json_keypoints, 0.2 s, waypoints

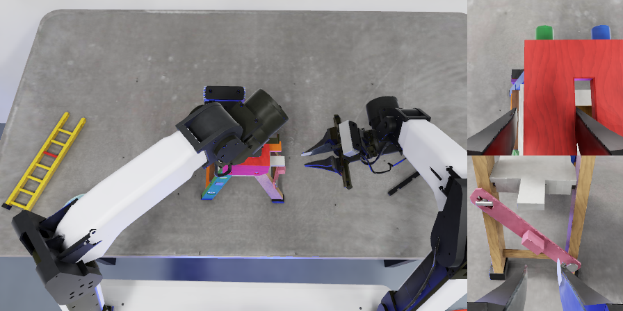R 336 -147 111, -3 84 -55, 100 3 -1, 22. L 324 28 233, 51 2 -86, 1 -100 -2, 40. Camera 13 15 839, 41 1 -91, 2 -100 0
{"right": {"points": [339.2, -247.6, 176.7, 314.7, -148.0, 111.1, 356.4, -146.7, 110.7]}, "left": {"points": [262.9, 25.1, 336.0, 324.0, -2.2, 232.0, 323.7, 57.4, 233.3]}}

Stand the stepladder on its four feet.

{"right": {"points": [339.3, -247.6, 176.7, 314.4, -148.0, 111.1, 356.7, -146.7, 110.6]}, "left": {"points": [255.3, 25.4, 349.8, 318.0, -3.6, 247.3, 317.8, 55.5, 247.5]}}
